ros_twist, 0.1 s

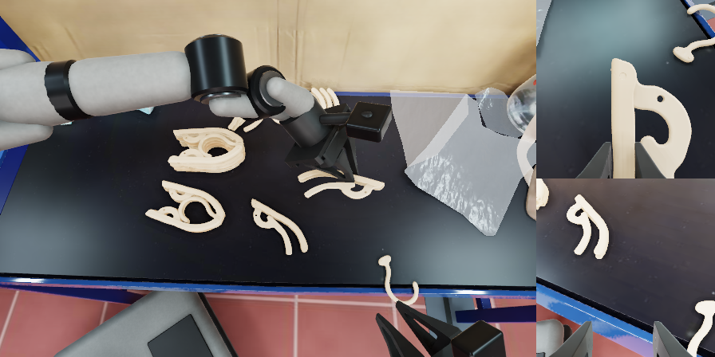R 492 -154 93, 5 91 -41, 98 -12 -14, 31. L 571 33 100, 30 -66 -69, -88 -46 6, 11. Camera 365 -80 550, 21 36 -91, 83 -56 -3

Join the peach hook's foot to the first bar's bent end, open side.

right_twist: {linear: {x: 0.032, y: -0.041, z: -0.038}, angular: {x: -0.23, y: -0.11, z: 0.02}}
right_gripper: {position: 0.031}
left_twist: {linear: {x: 0.016, y: -0.008, z: -0.056}, angular: {x: 0.23, y: 0.06, z: 0.00}}
left_gripper: {position: 0.000}
